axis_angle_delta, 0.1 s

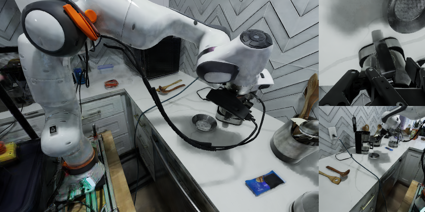R 642 -192 162, 40 25 -88, -24 96 16, 50. Camera 152 -484 515, 36 73 -57, 89 -45 -2

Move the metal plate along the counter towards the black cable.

position: -3.6 0.4 -0.5; rotation: 0.62 0.13 -0.77 13.4; gripper: 4.9
